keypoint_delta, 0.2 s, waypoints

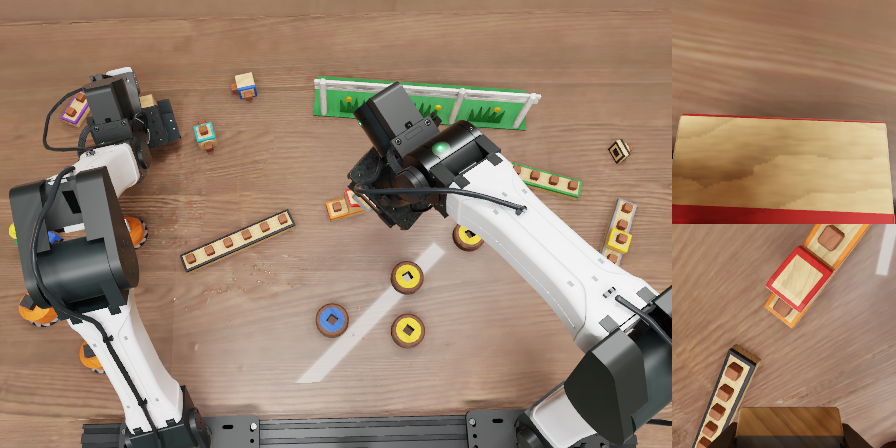R 48 735 302, -28 93 23, 71 37 -60, 31. L -348 886 507, -19 70 69, 97 0 26, 89. Camera 903, 0 94 33, 100 0 0

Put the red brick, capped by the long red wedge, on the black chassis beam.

R500500500522511482478489519 L500501496498500498506500502
